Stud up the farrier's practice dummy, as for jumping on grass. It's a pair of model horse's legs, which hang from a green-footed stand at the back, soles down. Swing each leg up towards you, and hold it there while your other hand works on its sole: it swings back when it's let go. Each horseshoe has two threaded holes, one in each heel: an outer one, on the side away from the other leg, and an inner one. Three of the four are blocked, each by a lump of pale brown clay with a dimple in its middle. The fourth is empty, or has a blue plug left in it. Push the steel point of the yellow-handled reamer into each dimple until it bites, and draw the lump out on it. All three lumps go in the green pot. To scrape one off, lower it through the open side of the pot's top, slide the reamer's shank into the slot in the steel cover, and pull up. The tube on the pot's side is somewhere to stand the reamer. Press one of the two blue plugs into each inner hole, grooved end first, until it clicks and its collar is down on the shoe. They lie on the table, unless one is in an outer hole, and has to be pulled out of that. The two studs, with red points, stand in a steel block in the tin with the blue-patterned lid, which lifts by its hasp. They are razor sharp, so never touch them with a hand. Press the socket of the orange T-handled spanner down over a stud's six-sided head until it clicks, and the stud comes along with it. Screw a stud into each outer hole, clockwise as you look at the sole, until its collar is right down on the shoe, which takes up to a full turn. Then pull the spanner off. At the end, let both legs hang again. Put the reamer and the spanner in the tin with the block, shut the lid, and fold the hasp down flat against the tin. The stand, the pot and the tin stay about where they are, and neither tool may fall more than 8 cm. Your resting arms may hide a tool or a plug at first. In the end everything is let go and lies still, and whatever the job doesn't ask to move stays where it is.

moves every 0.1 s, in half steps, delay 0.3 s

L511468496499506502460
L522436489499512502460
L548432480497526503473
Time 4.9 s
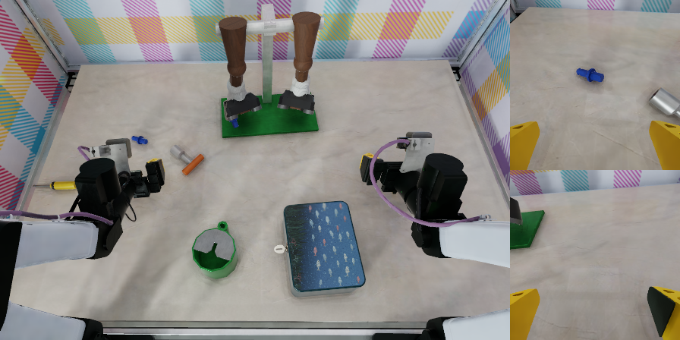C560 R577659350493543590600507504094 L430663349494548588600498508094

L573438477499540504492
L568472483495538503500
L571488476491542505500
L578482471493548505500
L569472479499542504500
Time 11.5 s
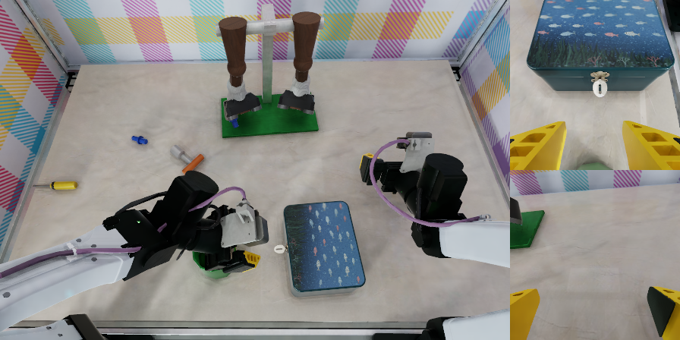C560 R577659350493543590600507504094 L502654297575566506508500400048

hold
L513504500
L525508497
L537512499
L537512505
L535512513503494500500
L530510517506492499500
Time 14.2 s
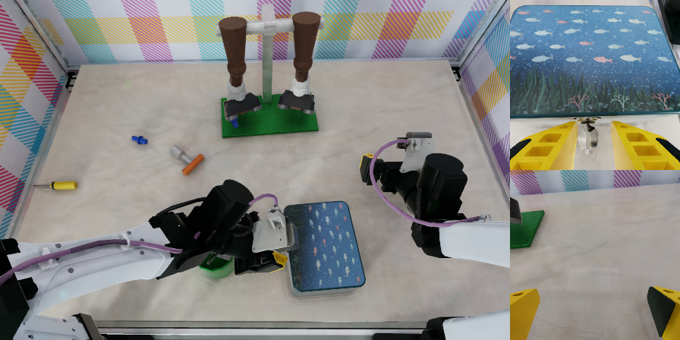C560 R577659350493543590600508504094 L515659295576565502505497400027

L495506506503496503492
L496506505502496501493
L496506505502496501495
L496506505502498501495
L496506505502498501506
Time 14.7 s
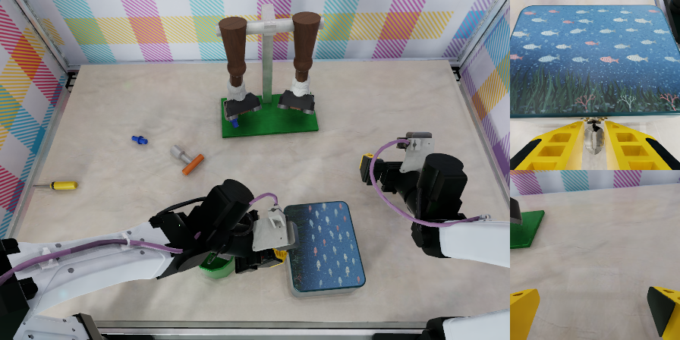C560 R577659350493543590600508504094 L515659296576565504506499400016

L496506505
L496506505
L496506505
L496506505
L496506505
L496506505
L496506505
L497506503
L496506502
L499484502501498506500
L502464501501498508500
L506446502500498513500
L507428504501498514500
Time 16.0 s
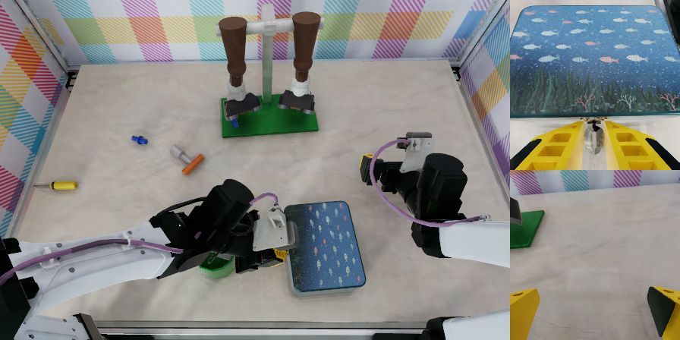C560 R577659350493543590600508504094 L516659296576565504506499400016

L513416503501498511500
L514414499501498511500
L515416497501498511500
L518418497503498513500
L523426498501498514500
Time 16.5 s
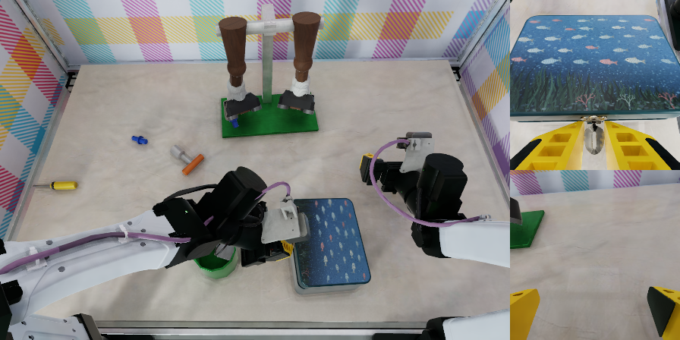C560 R577659350493543590600508504094 L518653298571570503506499400016

L524438496502498517500
L523456498499498523500
L521464496499498523500
L525466497499498523500
L528472497499498523500
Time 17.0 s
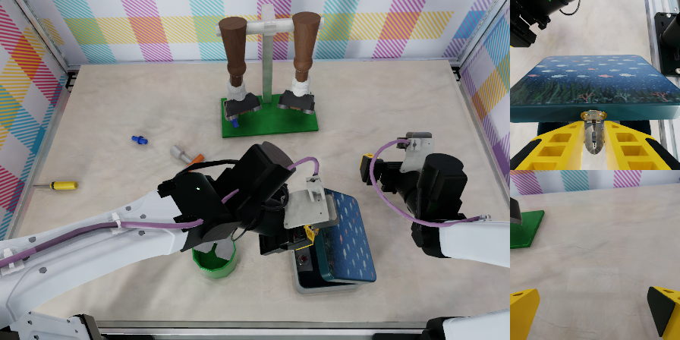C560 R577659350493543590600508504094 L527637298569572504506499400016

L531476497499498523500
L531480497499498523500
L531486497498498524500
L531490497498498524500
L531494497498498524500
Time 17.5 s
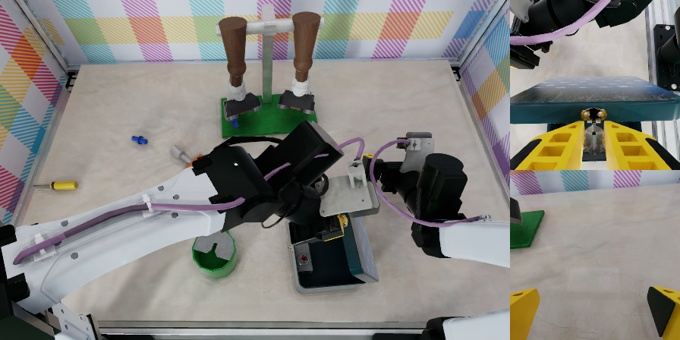C560 R577659350493543590600508504094 L537629299564577503506499400016

L527500496500498526500
L509504495499498523500
L502508494499498520500
L497508495499498520500
L502508494499498520500
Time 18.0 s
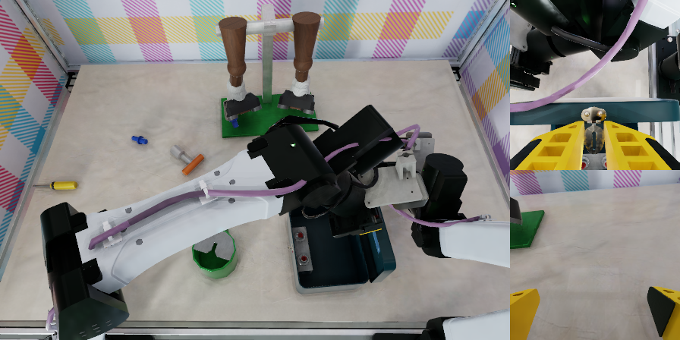C560 R577659350493543590600508504094 L550626300559581503506499400016

L498508493499498517500
L492508494499498517500
L488508493499498517500
L492510494499498517500
L492510494500498516500
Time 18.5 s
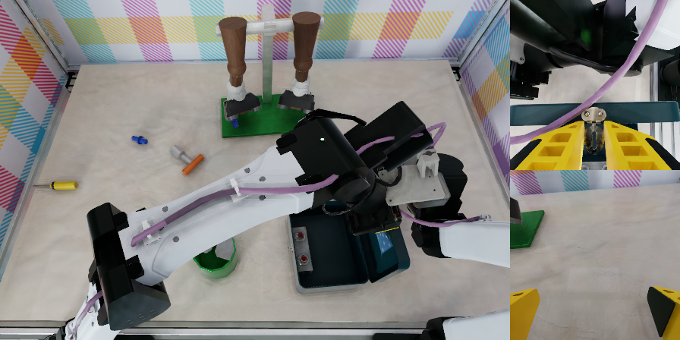C560 R577659350493543590600508504094 L555626301555583503506499400016

L492510494500498516500
L488508493500498516500
L482508493499498514500
L477506494500498513500
L475506493500498513500
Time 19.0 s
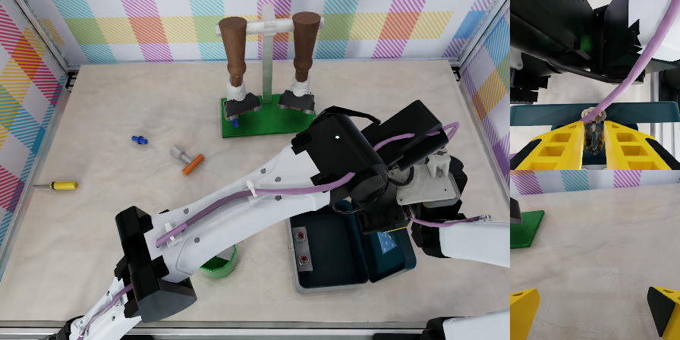C560 R577659350493543590600508504094 L558626301553585503506499400016

L475506493500498513500
L475506493500498513527
L475506493500498513527
L475506493500500513515
L476504491498500512500
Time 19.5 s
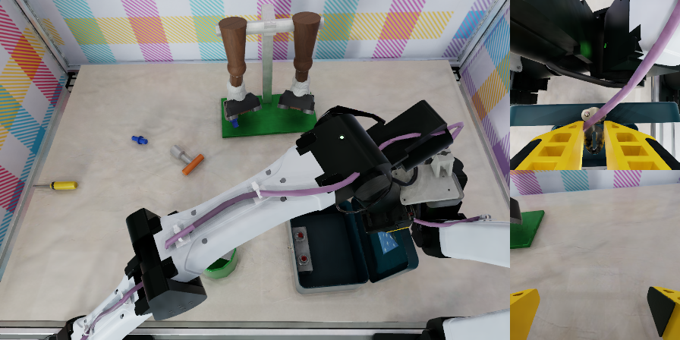C560 R577659350493543590600508504094 L559627301553585503506500400022

L479506491500500510500
L482510490498500509500
L484512492498500509500
L484506492498500509500
L486498491
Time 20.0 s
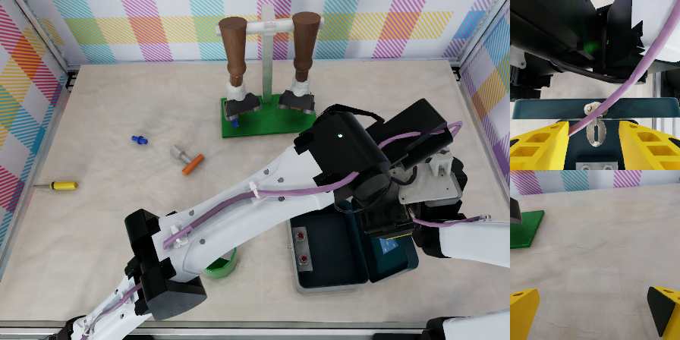C560 R577659350493543590600508504094 L558626301551586504507500400042

L486498491
L486502491499500507500
L486504491499500507500
L486504491499500507500
L486504491499500507500
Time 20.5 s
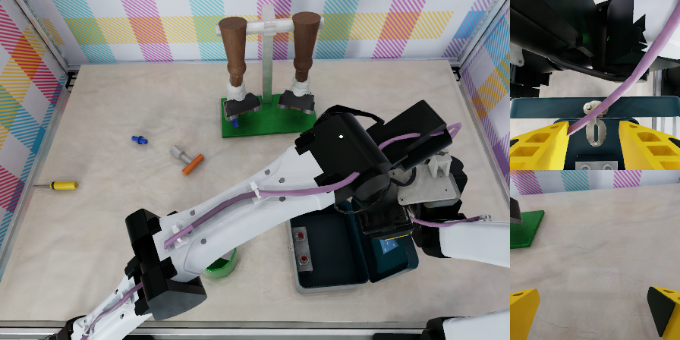C560 R577659350493543590600508504094 L557627301551586504507500400042

L486504491499500507500
L485504490499500507500
L486504491498500506500
L488504493498500506500
L487504494498500506500
L487502494
L488502496
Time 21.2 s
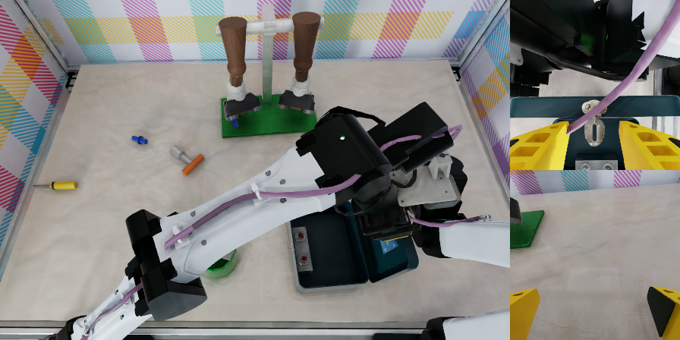C560 R577659350493543590600508504094 L557627301550587504507501400042

L490502497
L491500495
L491500495
L491500495
L493500496
L493500496
L493500496
L493498496
L493498496
L493498496
